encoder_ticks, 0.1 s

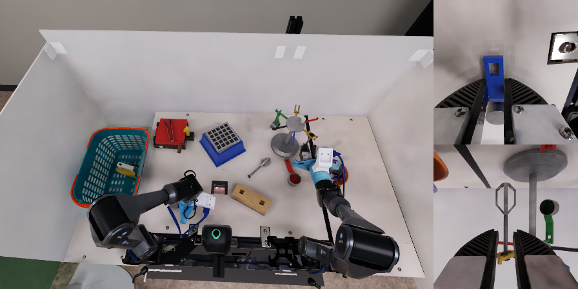R joints -13 78 -20 -18 -35 12, 370 -321 288, 94 -2 -33, 2 100 0, 20. L joints -49 86 -39 9 56 42, 151 169 166, 1 18 -98, -99 11 1, 20. Camera -89 29 1077, 50 3 -86, 4 -100 -1
1901,2930,1821,1838,1655,2182,20,1494,3028,1605,2151,2682,2530,20

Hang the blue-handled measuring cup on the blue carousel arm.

1901,2930,1821,1838,1655,2182,21,1493,3028,1604,2152,2678,2526,0
